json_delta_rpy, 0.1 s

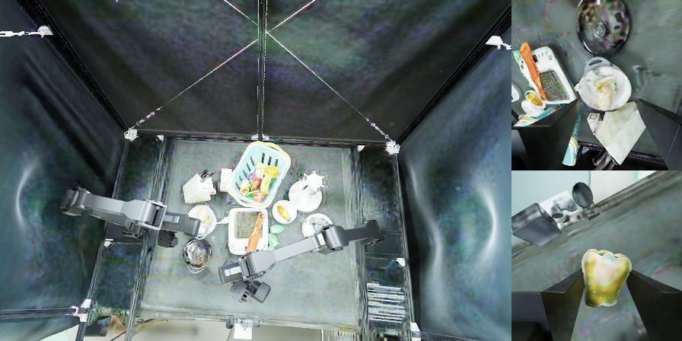R -216 36 61, -36 21 -91, 51 86 1, 42. L -3 244 155, 14 -31 -94, 25 93 -27, 69. Camera -264 -28 1331, 38 2 -93, 3 -100 -1

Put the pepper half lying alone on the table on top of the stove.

{"right": {"position": {"x": 23.3, "y": 3.1, "z": 0.5}, "rotation": {"roll": 0.0, "pitch": 0.1, "yaw": -1.1}, "grip": 0.32}, "left": {"grip": 0.81}}
